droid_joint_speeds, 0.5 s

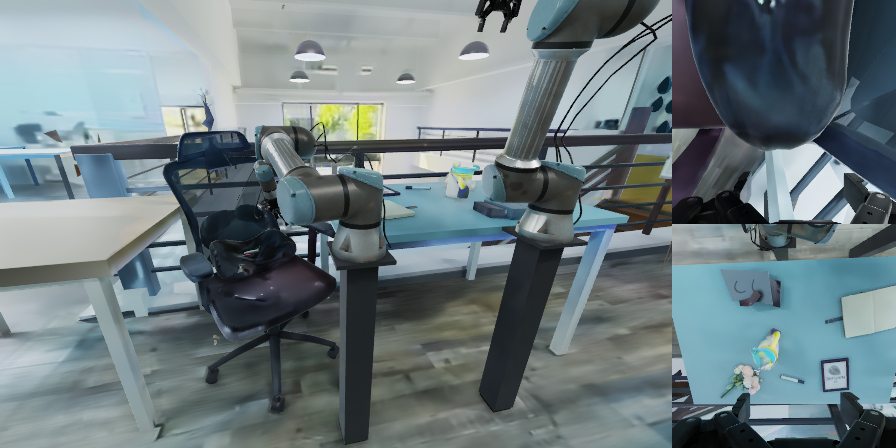R joints 74 -104 54 -57 -87 -15, 350 -262 664, 29 -3 -96, 2 100 -3, 87. L joints 102 -15 38 52 106 247, 713 527 -131, 31 -22 -93, 81 57 14, 88. Camera -661 506 350, 92 -18 -34, -19 -98 0

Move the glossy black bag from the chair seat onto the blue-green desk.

[0.00, 0.00, 0.00, 0.00, 0.00, 0.00, 0.00, -0.01, 0.13, -0.12, 0.02, 0.01, 0.00, 0.00]
